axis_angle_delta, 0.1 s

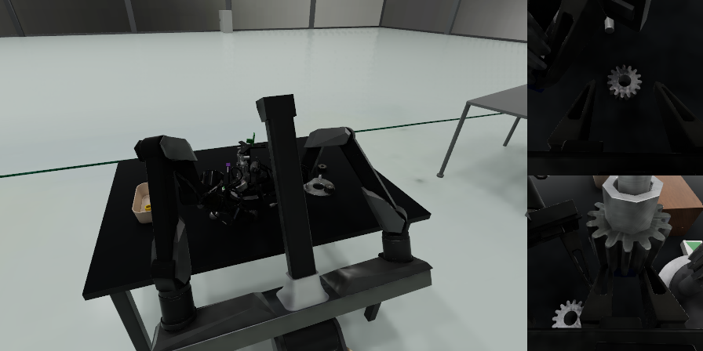R 322 80 77, 26 92 -31, 96 -27 2, 22. L 249 74 47, 21 -79 -57, -97 -26 0, 59. Camera -512 246 680, 81 -25 -53, -29 -96 0

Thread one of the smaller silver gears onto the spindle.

right position: 0.0 0.0 0.0; rotation: -0.19 -0.06 0.98 0.1; gripper: 0.0
left position: 0.5 -1.5 -2.4; rotation: 0.23 0.93 -0.27 0.3; gripper: 5.7
